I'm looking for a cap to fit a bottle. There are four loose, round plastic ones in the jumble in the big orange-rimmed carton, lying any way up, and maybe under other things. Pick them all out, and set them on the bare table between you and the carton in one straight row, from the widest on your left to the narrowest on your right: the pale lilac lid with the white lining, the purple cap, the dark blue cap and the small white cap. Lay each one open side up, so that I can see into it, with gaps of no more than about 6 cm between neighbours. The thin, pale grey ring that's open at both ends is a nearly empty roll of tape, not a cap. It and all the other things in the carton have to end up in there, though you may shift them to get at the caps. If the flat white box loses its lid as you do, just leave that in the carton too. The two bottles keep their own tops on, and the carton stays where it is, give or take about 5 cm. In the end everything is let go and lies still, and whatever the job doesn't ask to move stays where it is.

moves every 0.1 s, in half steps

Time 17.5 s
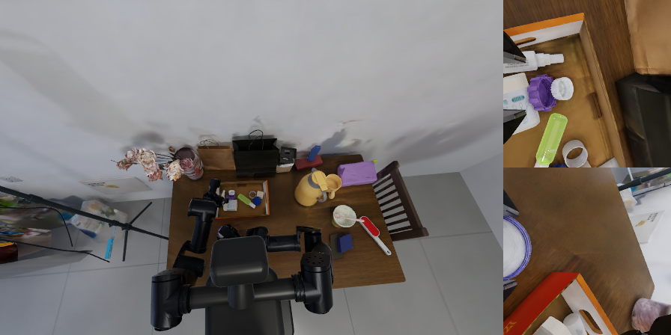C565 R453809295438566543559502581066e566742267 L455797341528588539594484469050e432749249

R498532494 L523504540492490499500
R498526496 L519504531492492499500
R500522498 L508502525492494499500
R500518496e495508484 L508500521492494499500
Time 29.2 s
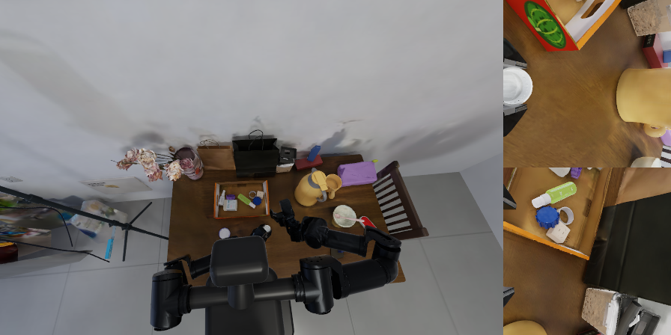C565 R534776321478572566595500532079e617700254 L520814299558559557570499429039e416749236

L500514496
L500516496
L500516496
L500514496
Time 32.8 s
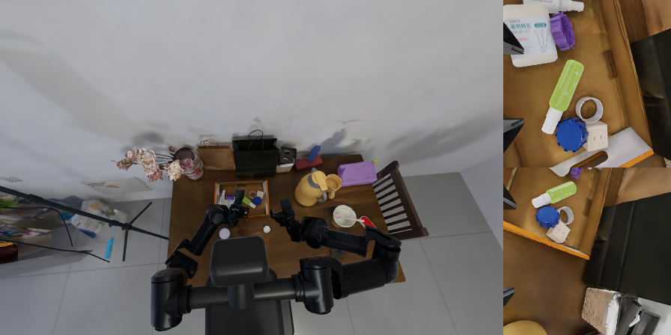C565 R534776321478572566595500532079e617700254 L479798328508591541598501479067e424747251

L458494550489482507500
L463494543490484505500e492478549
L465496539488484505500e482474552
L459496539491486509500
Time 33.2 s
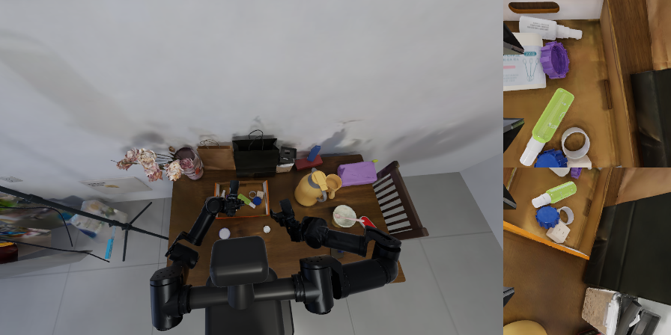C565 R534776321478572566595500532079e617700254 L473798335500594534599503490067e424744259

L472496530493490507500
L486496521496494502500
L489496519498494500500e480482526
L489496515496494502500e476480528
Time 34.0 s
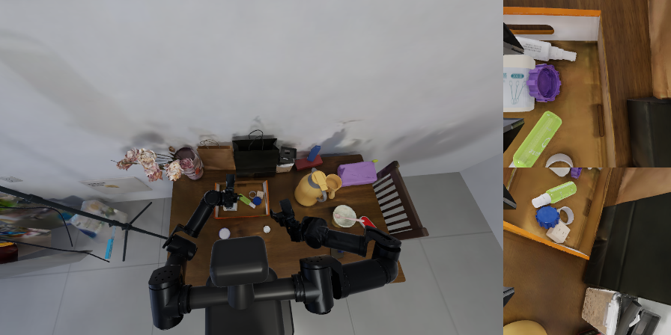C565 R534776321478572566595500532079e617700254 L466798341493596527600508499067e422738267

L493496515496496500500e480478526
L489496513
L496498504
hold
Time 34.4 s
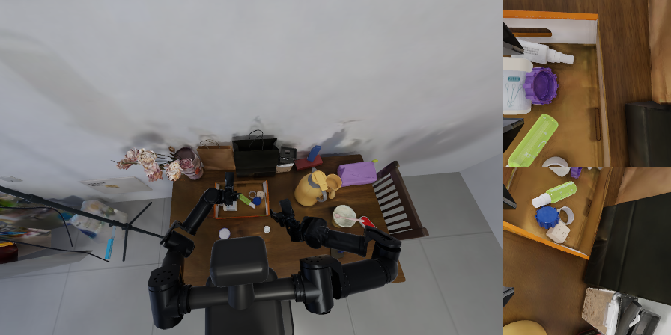C565 R534776321478572566595500532079e617700254 L465797343492596526600508500067e420736270

hold
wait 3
L501516510
L499534518
L497546518498498502500
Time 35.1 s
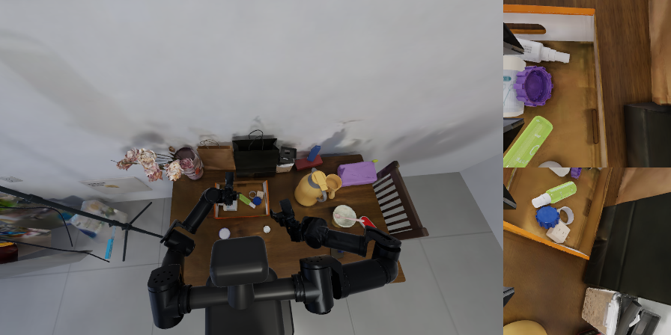C565 R534776321478572566595500532079e617700254 L464802345492596526600508500067e420735272

L499546516
L499536512e504486520
L497530508e499486516
L493526509
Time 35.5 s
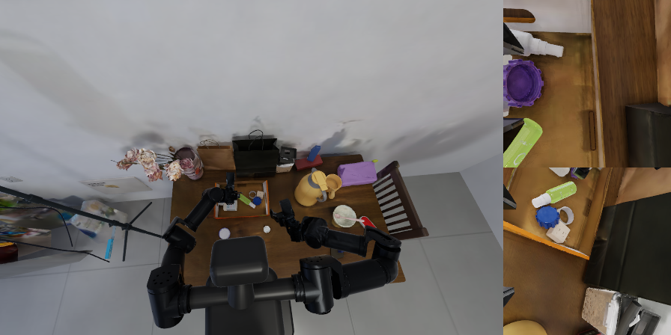C565 R534776321478572566595500532079e617700254 L464809347492596525600508500067e422733275

L494524506
L498516506
L500512504
L500514504
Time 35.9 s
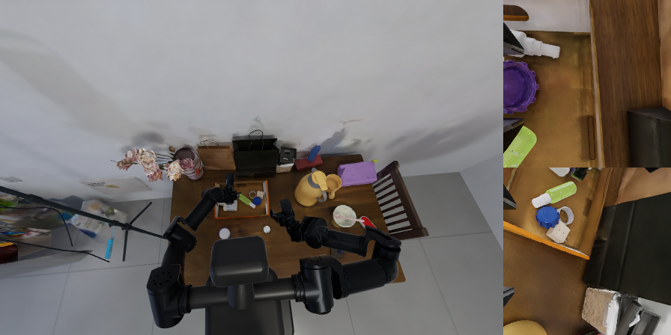C565 R534776321478572566595500532079e617700254 L463812348491596525600509501067e423732276

L500516504
L502514504e499488512
L500512504e497488512
L494506504
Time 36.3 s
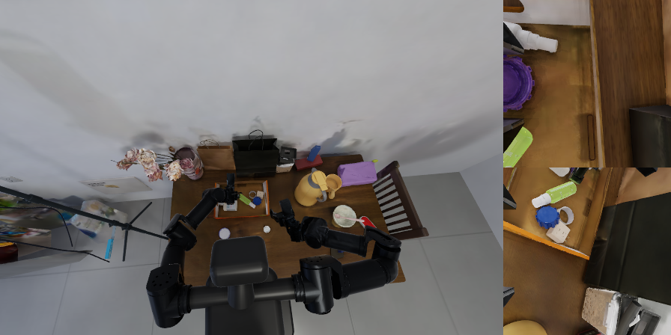C565 R534776321478572566595500532079e617700254 L464815349492597525600508500067e423731278

L494502502
hold
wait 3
L500500500500500500494
L500500500500500500494
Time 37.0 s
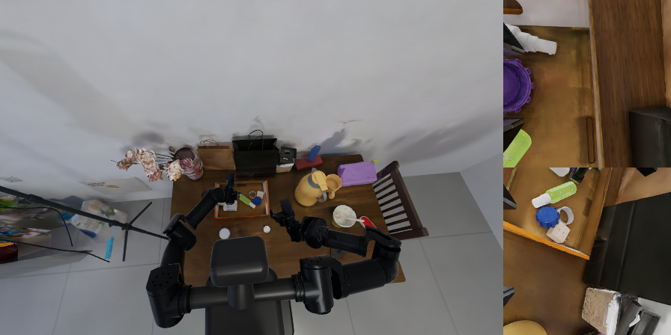C565 R534776321478572566595500532079e617700254 L463816349492596525600509500066e423730278

L500500500500500500487
L500500500500500500487
L500500500500500500487
L500500500500500500487
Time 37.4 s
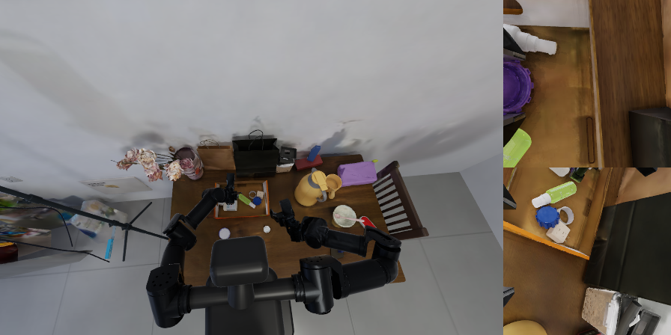C565 R534776321478572566595500532079e617700254 L463816349492596525600509500056e423730278

L500500500500500500494
L500500500500500500494
L500492500500500500494
L500484500500500500504
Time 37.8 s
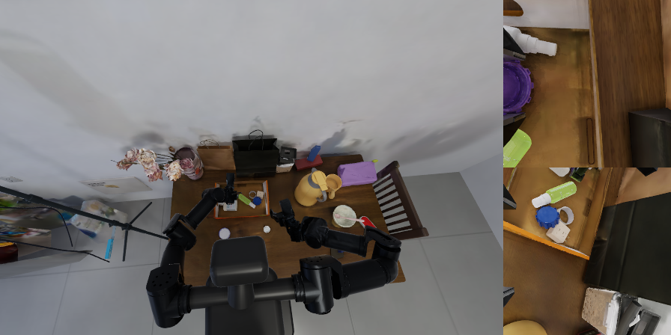C565 R534776321478572566595500532079e617700254 L463815349491596525600509501055e423730278

L502462500
L502446500
L502428502
L502420500
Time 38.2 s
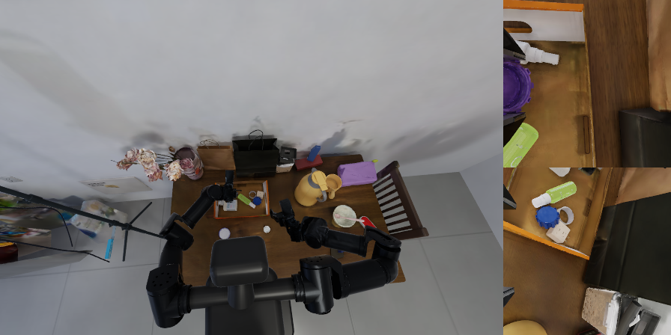C565 R534776321478572566595500532079e617700254 L463803349491596525600510501055e419730278

L504428502
L504442502
L502470502e485488507
L502490502e489490507
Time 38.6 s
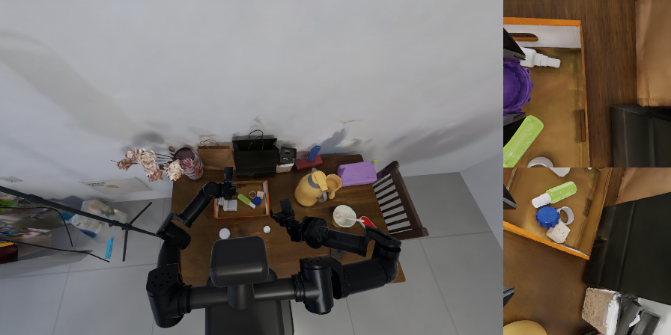C565 R534776321478572566595500532079e617700254 L463794349492597525600508501055e417729278

hold
hold
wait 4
L506500479510500499500
L511502459520500498500
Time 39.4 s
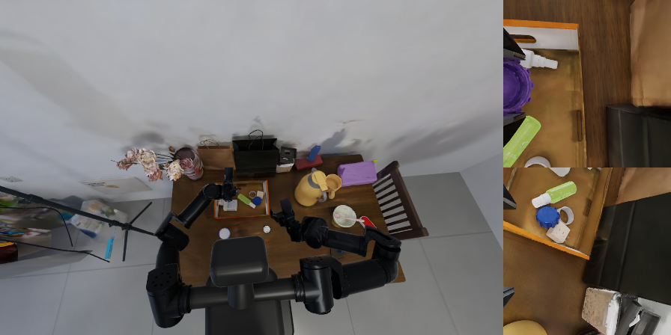C565 R534776321478572566595500532079e617700254 L464793349491595529600509501055e415729277

L519512432524500498500
L520512424528498498500
L521512432520500496500
R490508503498508502494 L520514430520502496500
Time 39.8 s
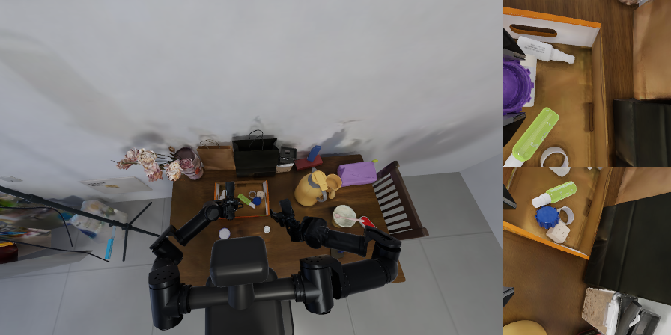C565 R534776321478572566595500531078e617701254 L467794337492587548600507504055e407738260

R480514506496516502494 L520508430528500498500
R478514504494514504488 L522514428520502496500
R471520508494518506491 L522514428518502497500
R465526515494526506494 L518508430526498498500
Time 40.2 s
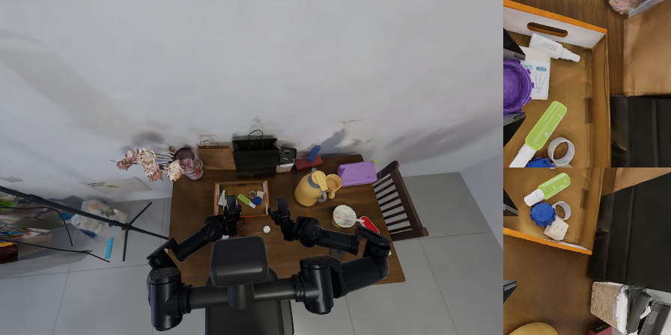C565 R530780323486573567598503518067e612710256 L470794326492576565600505507055e403742246

R461524509494522506500 L522514430520500496500
R463526509494522506500 L522516426518502497500
R461530511493528509500 L518508428526500498500e505514417
R462526507493522509500 L520514430518500499500e510514423
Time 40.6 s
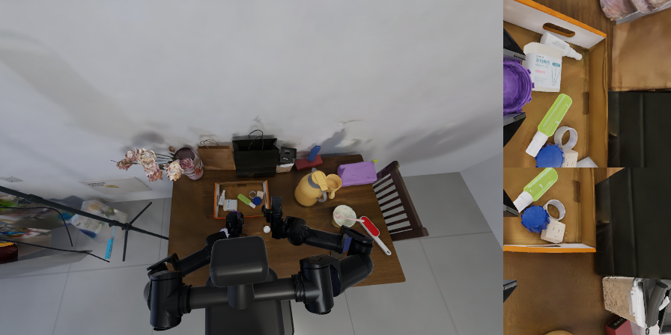C565 R524785325494575566600507501066e604721258 L473794316492563577600503507055e402744234

R463526509493522507500 L522520424518500497500
R463528513493528507500 L522512430526500498500
R463522509494522506500 L520522430516500499500
R459526511494526506500 L516538445512500499500
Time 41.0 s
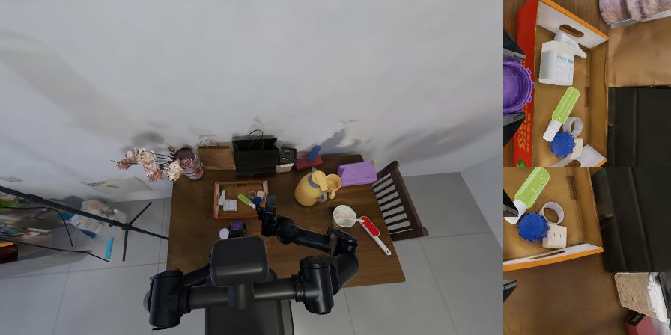C565 R516790327503578562598511482066e592732259 L477796303493549587600500509056e405746222

R455534518493534509500e417560493 L512546455516500499500
R449534512493532511500e415558489 L509568463506500502500e537510463
R460528507493526509500 L505568482e536510475
R470522506494520504500 L498554496
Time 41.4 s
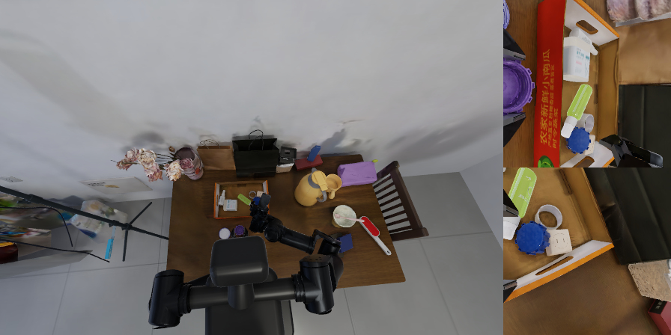C565 R508796330511581557591515462066e578741258 L479807298493545589600499508056e411748217

R479514508496514502500 L496538498
R483512507496512504500 L500530498
R487510507498512504500 L500526498
R489508507498510502500 L500524498
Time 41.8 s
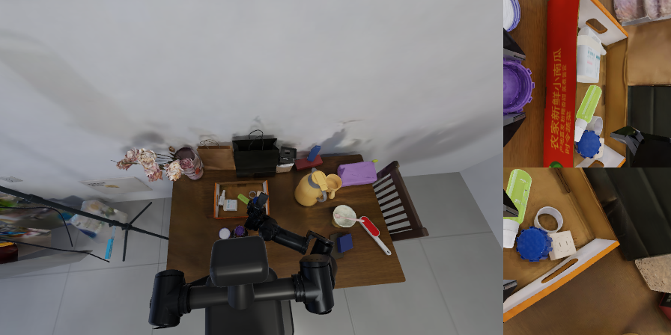C565 R505799331514583554587516454066e571744258 L479813297493545589600499508056e414749217

R488506503498508500500 L498520500
R490506505498506500500e475512488 L500518500
R492504505500504502500e479512486 L500514500
R498504500 L500514500
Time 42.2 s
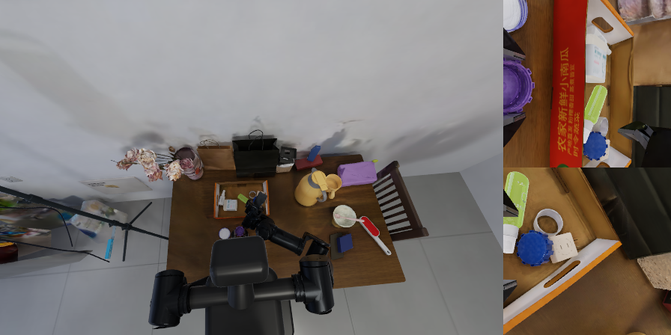C565 R503800332515583553585516450066e567746257 L479816297493545589600499509056e416749217

L500516500
L498512500
L498506500500500500514
L500502502500500500514
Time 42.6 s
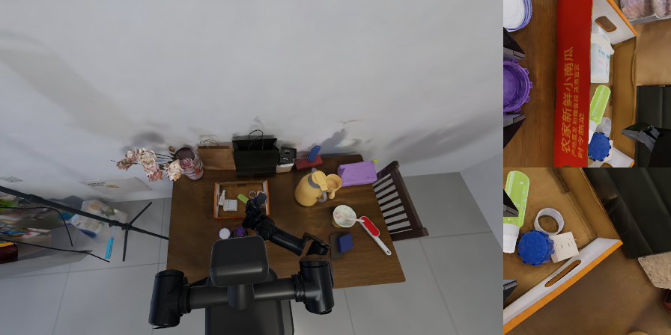C565 R504800332515583553585516450066e567746257 L479817297493545589600499508062e417749217

L500502500500500500511
hold
hold
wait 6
R503508508494506506500 L501478490
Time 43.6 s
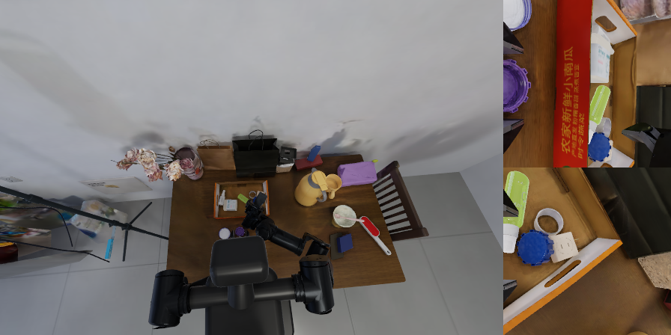C565 R504800332515584552585517450066e567746257 L478817297493545589600499509068e416749217

R503518516489510513500 L500458480
R506526524487512517500 L492442477498506500500
R508532529487512519500 L482436477496510500500
R508522525493508513500 L483452487496508500500
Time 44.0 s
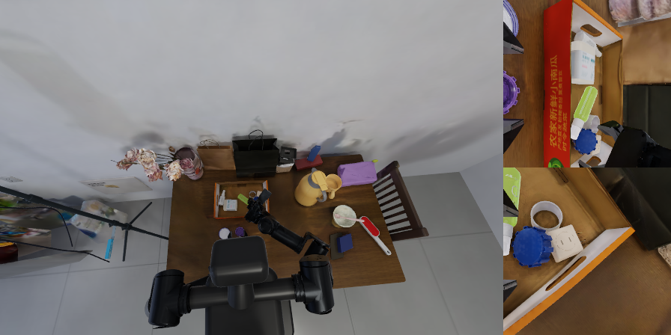C565 R505806336508589544579521442066e566746257 L476806294496546589600500505068e406745215

R508522521498504504500 L470464500494514500500
R502530520 L451468510490520503500e418458505
R502534520 L435462521490522505500e409448511
R501524516 L436460523492522505500
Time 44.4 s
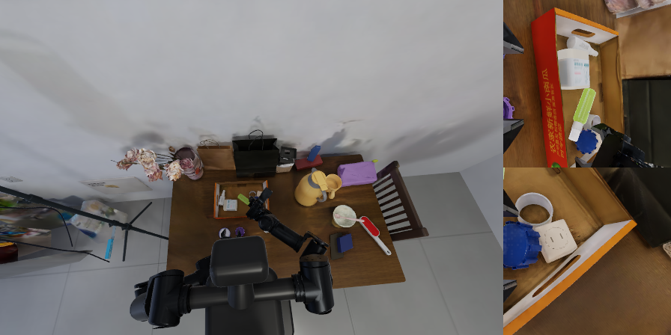C565 R506812339508590543578522441066e564746259 L467800295508553585600501491068e391737216

R501518512 L438460523492524505500
R499514510 L438460525492524505500
R499510508 L438458525492522505500
R496506506 L444464523492520505500
